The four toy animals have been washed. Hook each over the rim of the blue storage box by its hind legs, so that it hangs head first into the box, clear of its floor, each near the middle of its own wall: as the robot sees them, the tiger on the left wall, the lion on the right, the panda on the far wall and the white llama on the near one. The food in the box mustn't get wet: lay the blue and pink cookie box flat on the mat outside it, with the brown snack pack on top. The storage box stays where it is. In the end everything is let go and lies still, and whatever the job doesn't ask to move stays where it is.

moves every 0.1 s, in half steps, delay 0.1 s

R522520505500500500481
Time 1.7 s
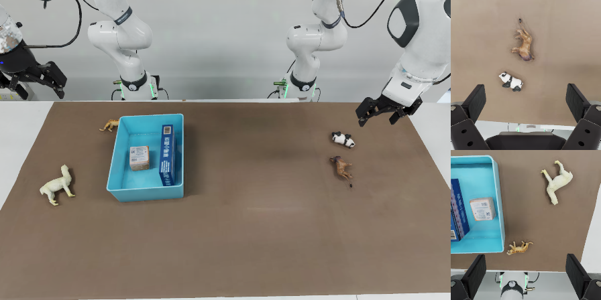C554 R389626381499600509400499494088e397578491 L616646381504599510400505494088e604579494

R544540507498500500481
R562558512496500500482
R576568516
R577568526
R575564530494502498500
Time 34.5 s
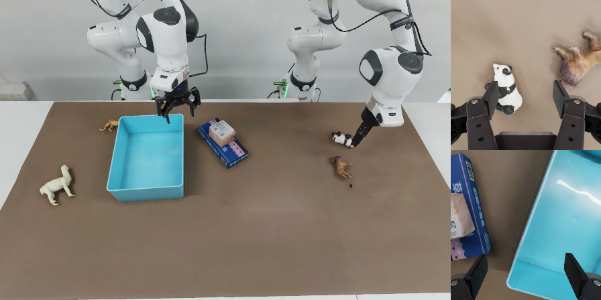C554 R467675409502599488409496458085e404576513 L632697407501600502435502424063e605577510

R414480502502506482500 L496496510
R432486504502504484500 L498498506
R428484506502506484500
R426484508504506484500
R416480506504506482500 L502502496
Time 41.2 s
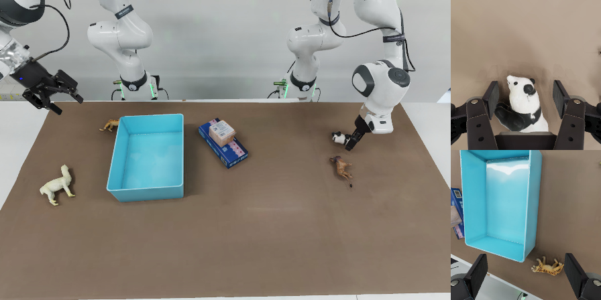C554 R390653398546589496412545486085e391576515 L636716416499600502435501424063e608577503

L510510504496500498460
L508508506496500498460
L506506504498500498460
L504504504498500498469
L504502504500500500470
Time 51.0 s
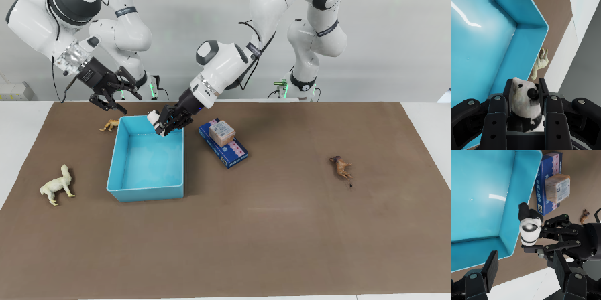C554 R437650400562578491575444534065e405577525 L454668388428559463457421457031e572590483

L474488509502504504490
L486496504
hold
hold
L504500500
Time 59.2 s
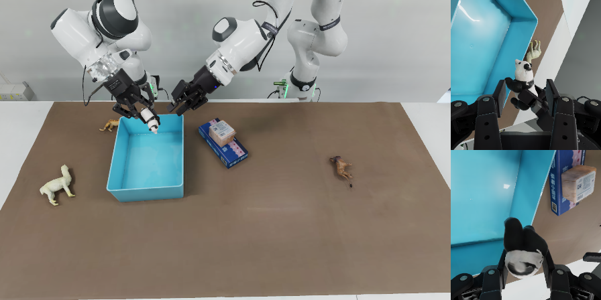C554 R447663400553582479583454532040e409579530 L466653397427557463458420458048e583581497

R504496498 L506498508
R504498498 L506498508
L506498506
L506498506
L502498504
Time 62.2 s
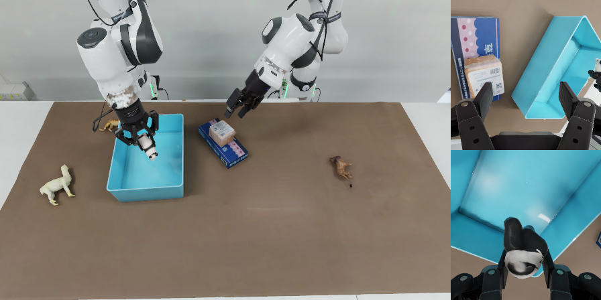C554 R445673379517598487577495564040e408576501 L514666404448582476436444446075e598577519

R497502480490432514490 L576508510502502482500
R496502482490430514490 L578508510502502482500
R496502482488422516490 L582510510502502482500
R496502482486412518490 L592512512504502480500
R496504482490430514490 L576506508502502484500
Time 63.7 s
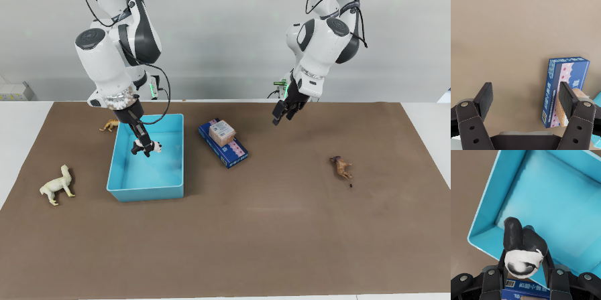C554 R445672379516598487446520582040e407576499 L557678411474596490424473441075e600577528

R501508480486410518490 L594510508503508480500
R503508480490430514490 L578504504500508484500
R503508480490428514490 L580506504500508484500
R503508480488422516490 L584508506502510482500
R501508480486410518490 L594510506505510478500
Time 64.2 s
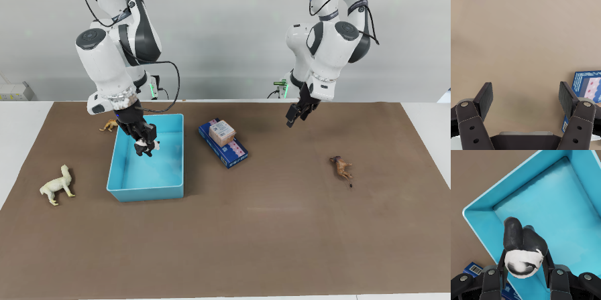C554 R445672379516598487411520540040e407576499 L572682413484599494422484440075e599578529

R501508480490430514490 L576504504502510482500
R499514464496450518490 L578506502502510484500
R499520450501466524490 L584508502502510482500
R502524438503474528490 L594512504503510480500
R508524440503480522490 L578508500502510484500
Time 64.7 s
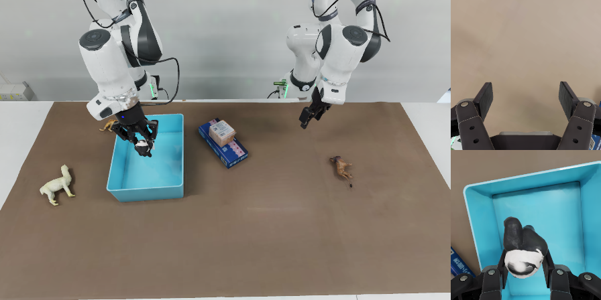C554 R443673377511599488401511503040e406577496 L587685416494600499420495440075e599578529

R508530430505482526490 L548502495500510490500
R504532428507482528490 L526498493498510492500
R506530428507484528490 L514494490498510494500
R510524438505490520490 L510494488498510494500
R509524442504492518490 L510494488498510496500
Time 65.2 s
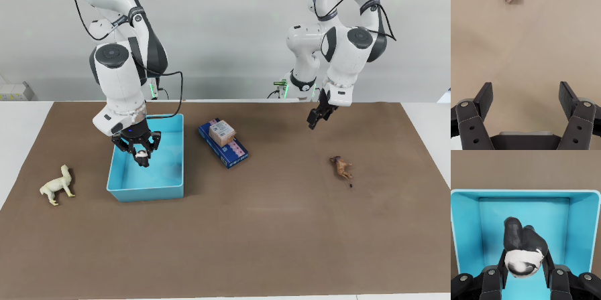C554 R442676370497600493401497490040e405580484 L593686417498600501420499440075e599578529

R505522448502492518490 L508494488498510496500
R505520452501492520490 L506494488498508496500
R505520454502492518490 L502494488498506498500
R505520454502494516490 L498494488
R503520454502494516490 L496494490
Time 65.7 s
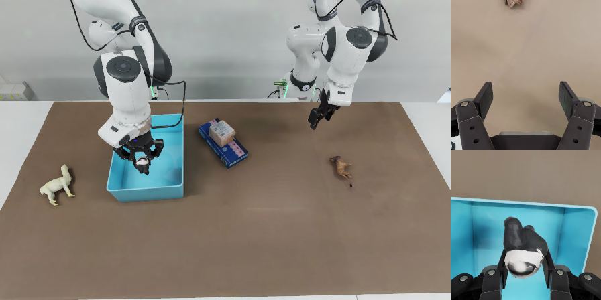C554 R443678365490599496402489483040e404583475 L595686417500600501418501443075e599578529

R503522454500494516490 L496498492
R503520458500496516490 L496502496
R503520464498498512490 L496504498
R503516468498500510490 L498504498
R501514472498502510490 L500504498
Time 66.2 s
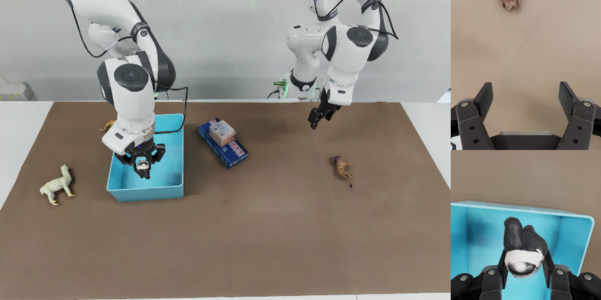C554 R443679362486599497403485479040e405586470 L595685416500600500417500444075e599578529

R499514474496502510490 L500504498
R501514474496502508490
R503514478498502506490
R502512484
R500506490
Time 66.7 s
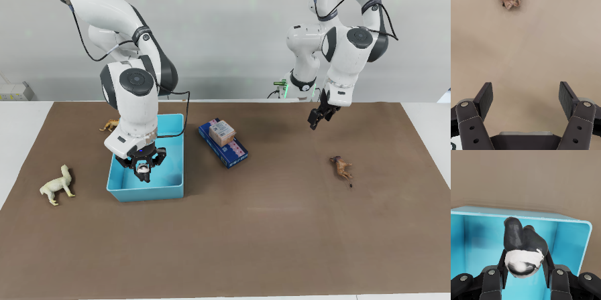C554 R443680360482598496404482480040e405587468 L595686416500600501417500444075e599577528

R498500496
R498496500
R498494504
R498496506
R498498506
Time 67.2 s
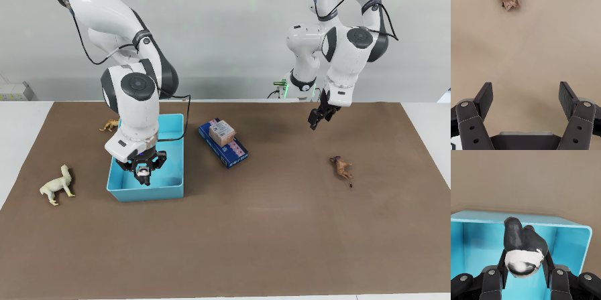C554 R443681358482598496404481480040e406588466 L595686415500600500417500444075e599577528

R498498506
R498498506
R498498506
R498498506
R498498506
R498498506
R498498506
R500500506
R500502504
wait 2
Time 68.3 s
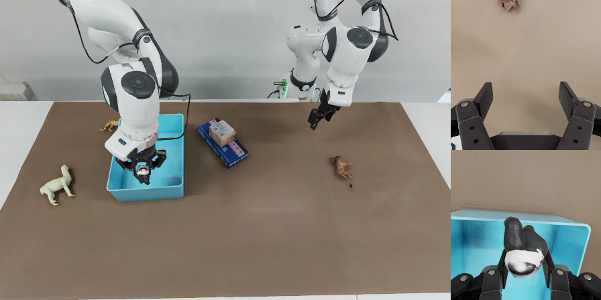C554 R443680359481598496404481480040e406588466 L595686415500600500417500444075e599577528

hold
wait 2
R502522496496498498490
R502542496
R500542496
R496536494496500500490
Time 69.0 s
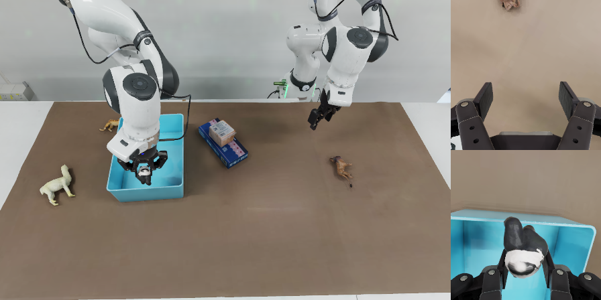C554 R444683359482598496404482479040e406588467 L595686415500600500418500443075e599577528

R494528488
R494526484494500500490
R494526482494500500490
R496528482492500498490
R496526482494502498490
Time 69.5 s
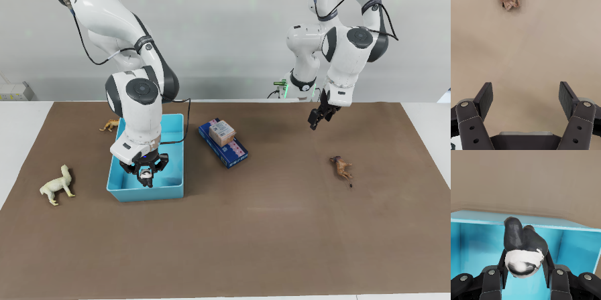C554 R444688359482598494404481479040e405588466 L595686415500600500418500443075e599577528

R496526482494502496490
R494524482494502496490
R496522482492500496490
R496522486492500498490
R496520488492500498490
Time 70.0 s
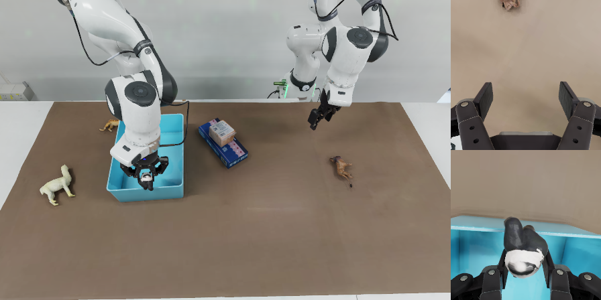C554 R444691358485598491404483479040e405588466 L595686415500600500418500443075e599577528

R494518490492500500490
R494516490492500500490
R492514490492502500490
R492514490492502500490
R492518490492500500490
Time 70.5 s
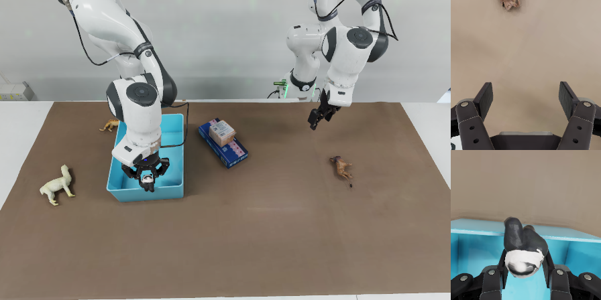C554 R444693358485598488404483479040e405587467 L595686415500600500418500443075e599577528

R492518490492500500490
R492518490
R492516490
R492516490
R492516490
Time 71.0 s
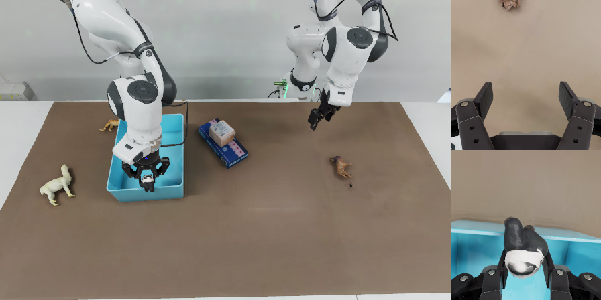C554 R444693358485598485404482479040e405587468 L595686415500600500418500443075e599577528

R492516492
R492516492
R492516492
R492516490500502498520 L520510483
R492516490500502498520 L543522465
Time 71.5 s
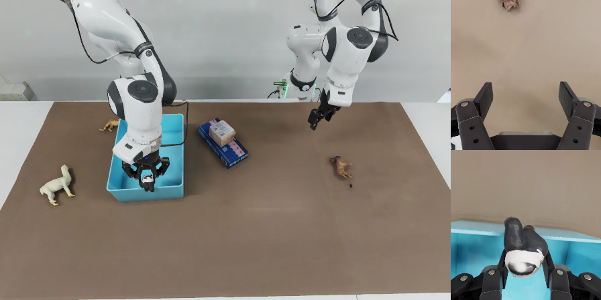C554 R444693358485598484404482479040e405587468 L595686415500600500418500443075e599577527

R492516490500502498520 L557530455
R494514490500502498513 L569540446
R500508490 L574544436
R504502492 L570538434
R506498494 L572540430504504502500
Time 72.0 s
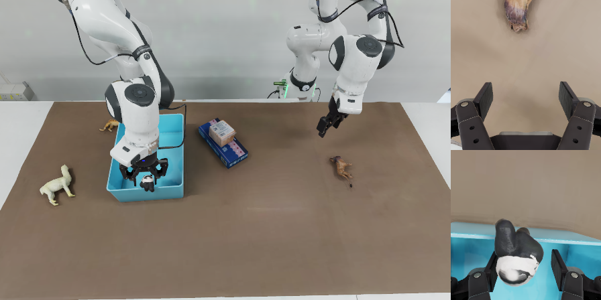C554 R442696357486598485404483480060e404587467 L603690410501600498419500442075e600577522

R506494494 L574542428504504502500
R506494494 L570542434
R510466500 L557554445504504500500
R514438508 L543568455504504500500
R514414516 L535578463504504500500
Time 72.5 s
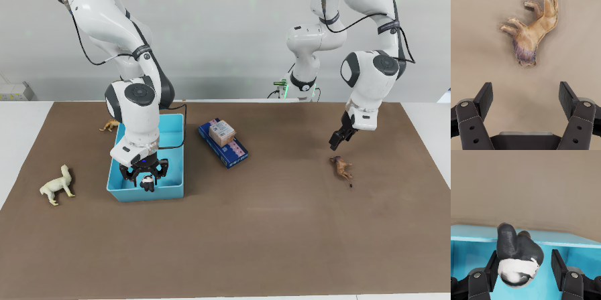C554 R443694356486598484404483480060e404587468 L614698401500600498419499441075e603577507

R509428520 L527560473504506500500
R499420530504500496500 L523554479504506500500
R493416536506500490500 L520550483504506500500
R489408540508500486500 L518550484
R465410539508500480500 L518550486
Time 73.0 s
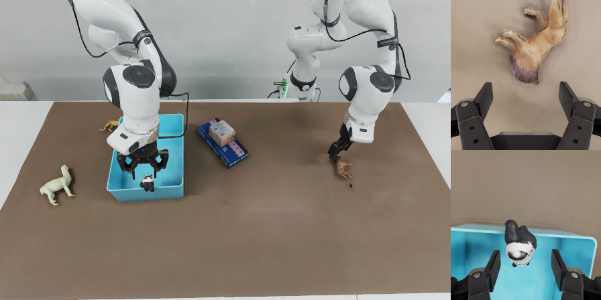C554 R444681356487598482403483481060e405584472 L616709398500600499419500442075e605578498

R447418539509498474500 L518548488
R433428538509498470500 L518546490
R419446538509498470500 L518534492
R413460542509500470500 L518522492
R413468542509500470500 L518514494
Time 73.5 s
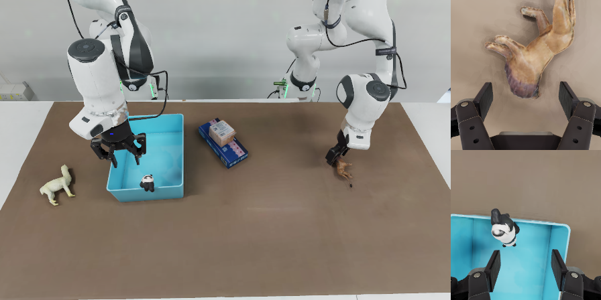C554 R435667358500599485402497482060e403581480 L616715397500600499419500442075e605580493

R443478539507498476500 L518508494
R447476539507498476500 L518508494
R447474539507498472500 L518508494
R435468540507498468500 L516508494
R449472535505498476500 L510506492
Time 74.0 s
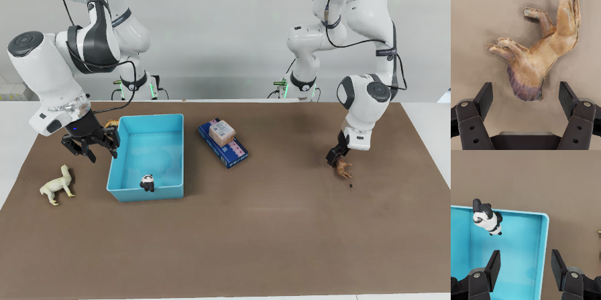C554 R419663360516598489402514484060e399579485 L617716398500600500418500443075e606580492

R447468531505498474500 L504504492500500500460
R451464531505498472500 L500502492500500500460
R447460529505496468500 L498500496500500500460
R457462521503496472500 L498498498500500500460
R464462517503496474500 L498498500500500500460
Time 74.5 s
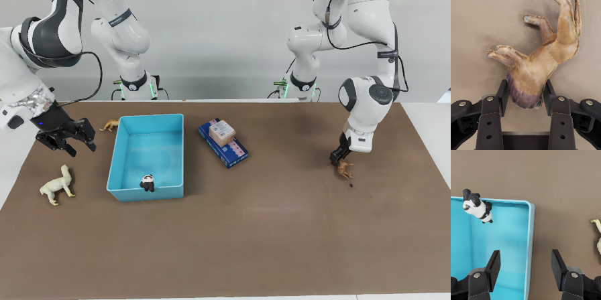C554 R404660363528596493405526486060e397579486 L618717396500600500418500443041e606581490

R476466513503496476500 L498498502500500500461
R484468510501496476500 L498498502500500500461
R488472506501496476500 L498498502500500500461
R492476502501494478500
R496480500501494480500
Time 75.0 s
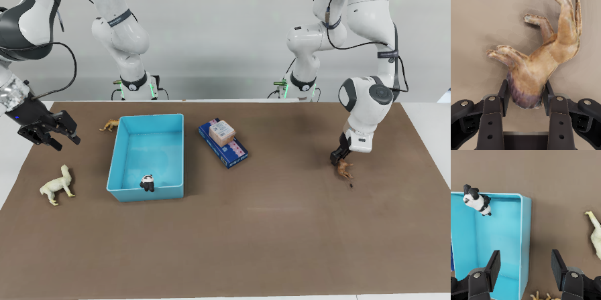C554 R396656366535593495407534488060e394579486 L618717396500600500418500443039e606581490

R500480500499494480500
R502480500498494482500
R500478500498494482500
R500478500498496482500
R506478500498496482500
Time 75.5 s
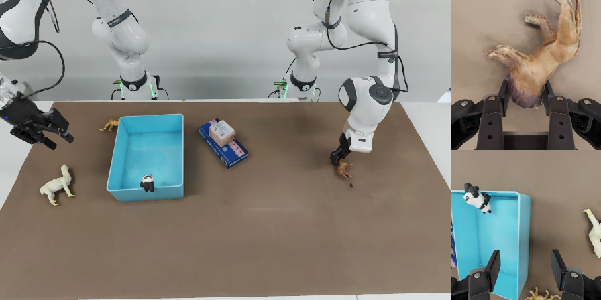C554 R392655366539592496408538489060e392580484 L618717396500600500418500443039e606581490

R512482500496494484500
R516484498496494486500
R518484498496494488500
R518482498496494488500
R518482500496494488500
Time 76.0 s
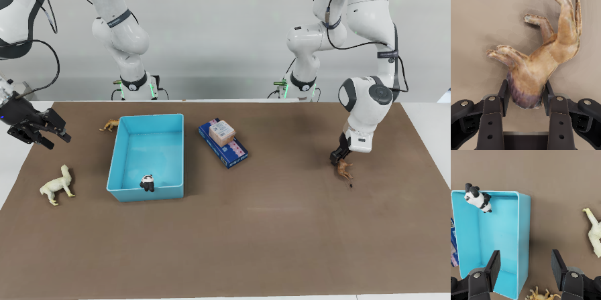C554 R391655366541591496409540489060e392580484 L618717396500600500418500443039e606581490

R514486500496496490500
R508492500498498492500
R504496500
hold
hold
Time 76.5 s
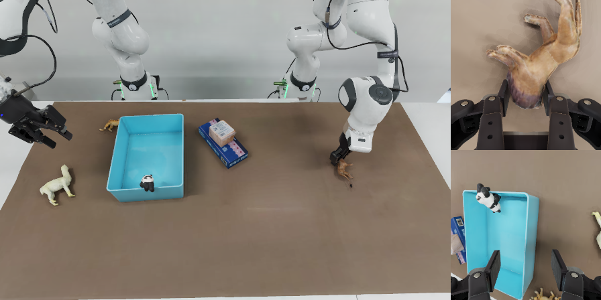C554 R393653366546589496412545486060e391580484 L618717396500600500418500443039e606580491

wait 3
L490470504500500504490
L482442504502502506490
L476416505502504508490
L476426501502504508490
L452440501502506512490
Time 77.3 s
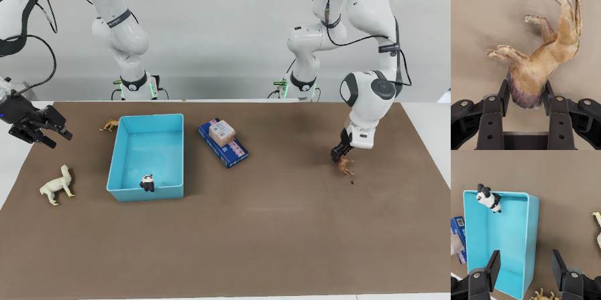C554 R393653366546589496412545486060e391580484 L617710397500600501417501444039e605579495

L426458502502506518490
L406466502503508522490
L420476498504508518490
L418478498504508518490
L414478498501508520490
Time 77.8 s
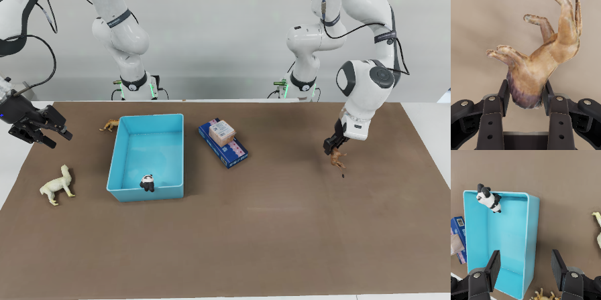C554 R393653366546589496412545486060e391580484 L606702398495600502415497448039e603578501

L402478500501510522490
L418480500501508520490
L416478500501508520490
L412476500503508520490
L402474500503510522490
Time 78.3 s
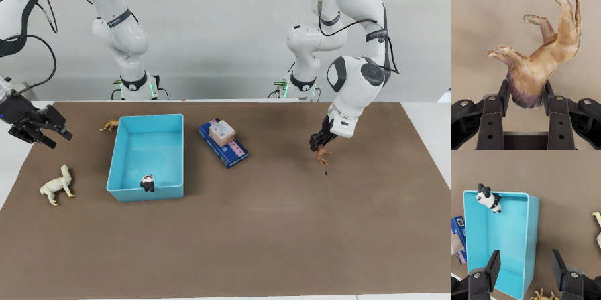C554 R393653366546589496412545486060e391580484 L592699400487599504413490453039e601577503

L416478498501508520490
L414478498501508520490
L410478500501508522490
L400476501501508524490
L416478498501508520490
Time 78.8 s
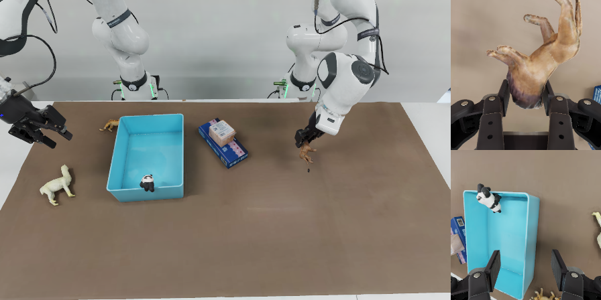C554 R393653366546589496412545486060e391580484 L577696401479598506411483457039e600577504

L414478498501508520490
L410476498501508522490
L400474499501508524490
L416478498501508520490
L414478498501508520490
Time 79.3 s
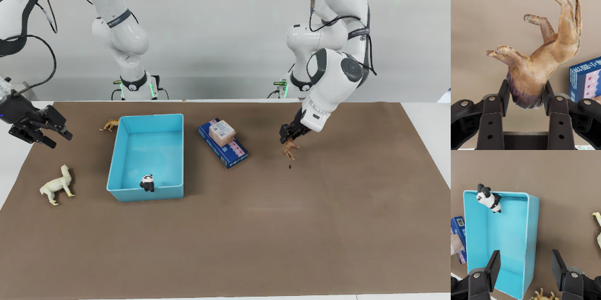C554 R393653366546589496412545486060e391580484 L562692402471595508411476462039e599577504

L408478498501508522490
L398476497501508524490
L414482494501506522490
L412482494501508522490
L406482492503508524490
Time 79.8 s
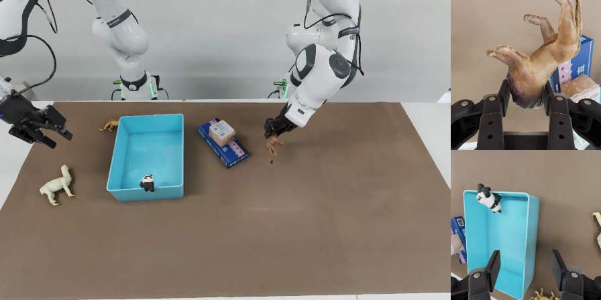C554 R393653366546589496412545486060e391580484 L547688404464593509411469467039e597577504

L396482491503508524490
L410488490503506522490
R522496517506502498496 L408488488503508522490
R545490531510502496500 L404488488503508524490
R565484546514504496500 L394486487501508524490
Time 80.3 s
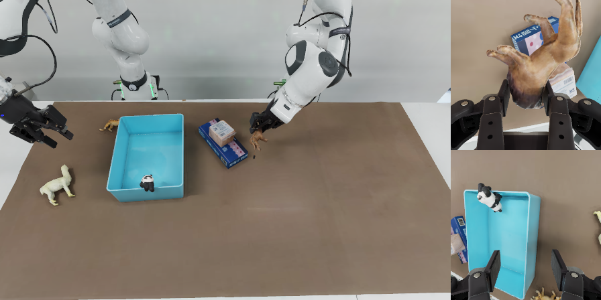C554 R394653367546589497412546487058e392580484 L533684406457590511412461471039e596578504

R555484541510502496500 L410490488501506522490
R559480547510504498500 L406488486501506522490
R563482556512504498500 L402488484501506524490
R570484564514506496500 L392484483501506524490
R559490557510504498500 L408490482501506522490
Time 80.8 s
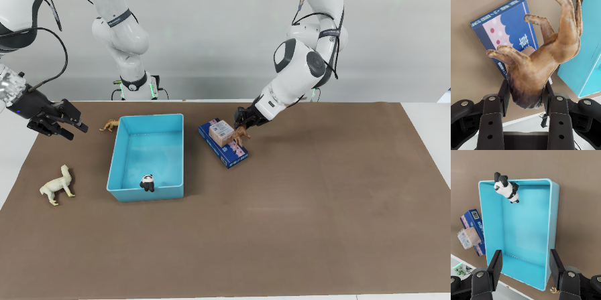C554 R405649372550587505414550493056e393579486 L518681408450585513415453476039e594578501

R559490559510504498500 L404490480499506522490
R562490562512504498500 L400490480499504524490
R570488568514506498500 L390488479499504526490
R559492557512504498500 L409492478499502522490
R559494557512504498500 L407492478499504522490
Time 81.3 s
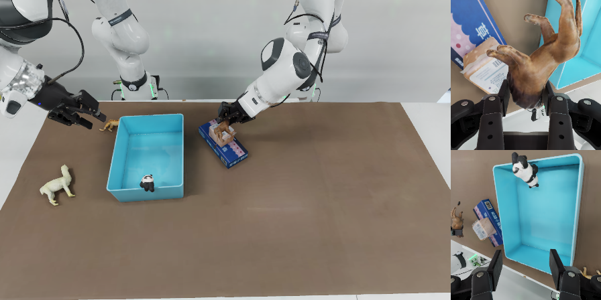C554 R417646380552584512415553499056e397578489 L503677409443581516418446481039e592579497

R562494562512506498500 L401490478497504522490
R570494566514506498500 L390486479497504524490
R557496557510506500500 L407490478499502522490
R555510555508504500500 L404490480499502522490
R555524553508504500500 L401490478499502524490
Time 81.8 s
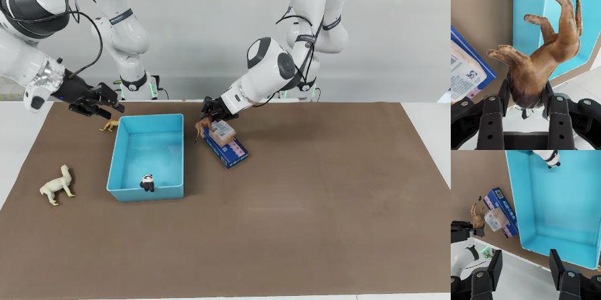C554 R429644388554582519416555505056e399577493 L489674410437576518422439485039e589581493

R561536556510504498500 L391486477499502526490
R549534545508504500500 L407492478499502522490
R529526533 L403492478499502522490
R513514520498506502500 L399490475499502524490
R504508514496506502500 L393488477499500526490
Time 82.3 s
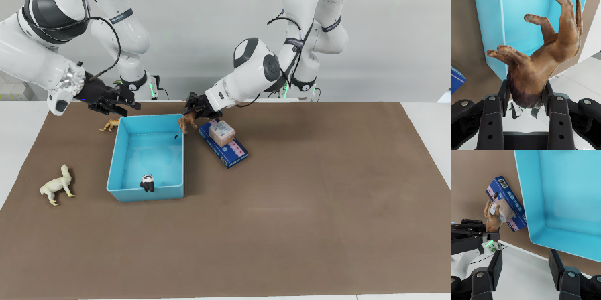C554 R438648394556579525417555509056e401577494 L474670412432571519427432490039e586583489

R502506512494506502500 L407492476499500524490
R500506512494506502500 L415494476499500522490
R500506512494504502500 L425496474499498520490
R500504514496504502500 L431496474500498518490
R500504510 L437496476502498518490
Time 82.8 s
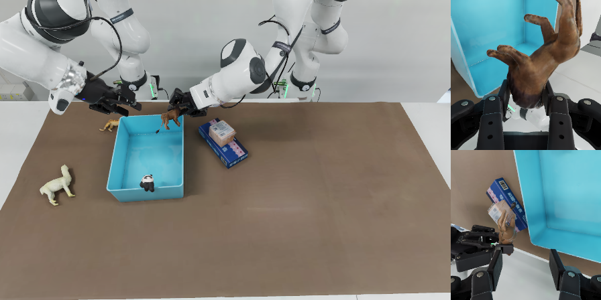C554 R438649394556580523417555510056e402577496 L461667412427565520433426494039e583586484

R500502506 L443498477502496516490
L449500475502496514490
L455502475502496514490
R500502496 L457502475502496514490
R500502496 L459504475502496514490
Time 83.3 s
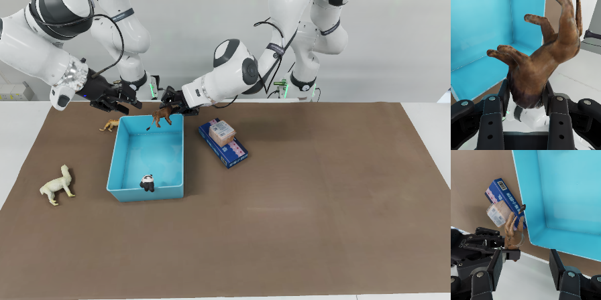C554 R438649396555581521417555510056e403576499 L455666413425562521435424495039e581587482

R502502496 L459504475502494514490
R502502496 L463504475502494512490
R502502496 L469506475502494512490
R500502496 L473506475502494510490
R500502496 L477508473504494510490
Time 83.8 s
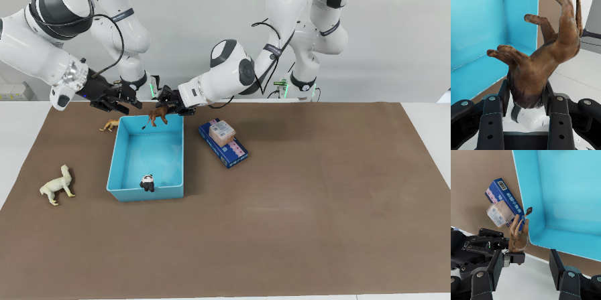C554 R438649396555581521417555510056e403576499 L452665413424561521437422496039e580588480

R500500496 L479508475504494510490
R500500496 L479508475504494510490
R500498496 L483510478502496508490
R500496496 L486506486
R500496496 L490502492
